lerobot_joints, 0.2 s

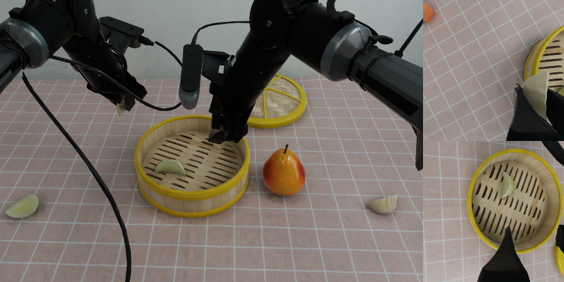R joints 29 126 -122 10 67 -61, 446 3 167, 26 34 -90, 96 -5 26, 53. L joints -12 130 -127 -3 68 21, 536 172 147, 37 -13 -92, -52 -85 -9, 24. Camera 5 12 532, 74 0 -68, -1 -100 -1
{"right_j1.pos": 29.4, "right_j2.pos": 126.0, "right_j3.pos": -122.1, "right_j4.pos": 10.1, "right_j5.pos": 67.2, "right_j6.pos": -61.3, "right_grip.pos": 54, "left_j1.pos": -12.0, "left_j2.pos": 130.0, "left_j3.pos": -127.5, "left_j4.pos": -3.2, "left_j5.pos": 68.3, "left_j6.pos": 21.0, "left_grip.pos": 24}

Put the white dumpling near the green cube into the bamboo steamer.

{"right_j1.pos": 22.9, "right_j2.pos": 117.0, "right_j3.pos": -108.3, "right_j4.pos": 6.4, "right_j5.pos": 67.8, "right_j6.pos": -70.8, "right_grip.pos": 54, "left_j1.pos": -20.7, "left_j2.pos": 134.0, "left_j3.pos": -132.0, "left_j4.pos": 0.3, "left_j5.pos": 69.4, "left_j6.pos": 11.2, "left_grip.pos": 18}
